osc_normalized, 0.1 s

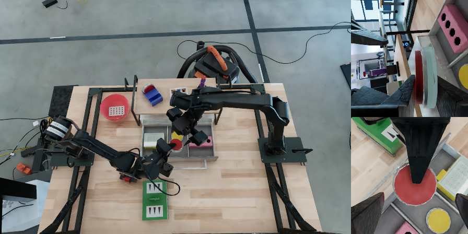R 7 -12 210, -37 41 -83, 75 66 -1, 73. L -20 18 174, 62 -71 -32, -21 24 -95, 16. Camera -291 -10 1029, 43 2 -90, -2 -100 -3

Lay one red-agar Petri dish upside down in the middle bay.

[0.000, 0.000, 0.000, 0.000, 0.000, 0.000, -0.86, 0.001, 0.001, 0.002, 0.000, 0.000, 0.000, 1.00]
